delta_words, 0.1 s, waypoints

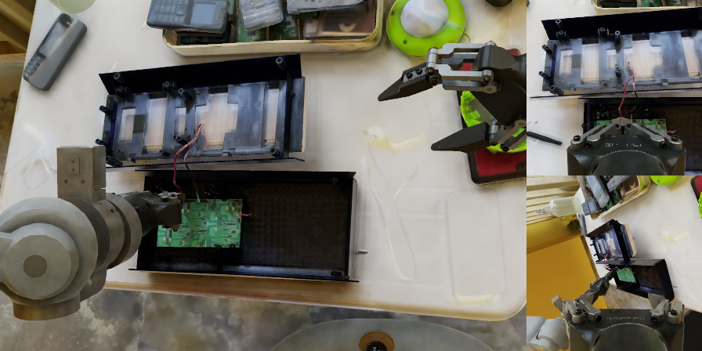R -54 649 199, -87 49 -5, 47 80 -37, 84. L -359 811 175, 3 94 35, 100 0 -8, 1. Camera 853, -29 93 22, 96 29 0

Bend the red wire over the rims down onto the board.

R right 0 tipaway 0 open 1 L down 5 away 2 tipaway 0 close 1
